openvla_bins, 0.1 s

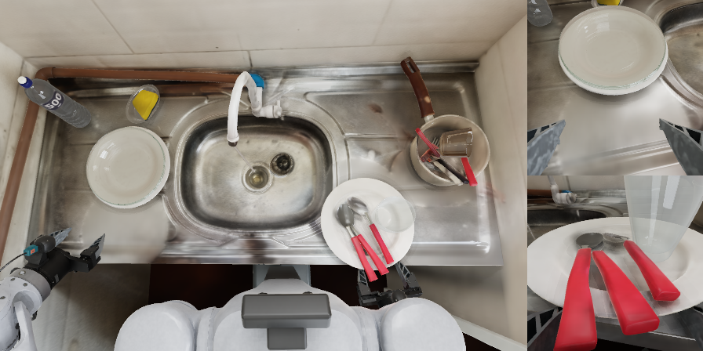R 284 217 804, -13 -79 60, 99 -17 -1, 80. L -413 141 750, 14 -43 89, 98 16 -8, 83. Camera 880, -5 -21 -98

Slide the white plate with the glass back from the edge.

129 120 129 130 127 125 245 128 128 128 128 128 128 255
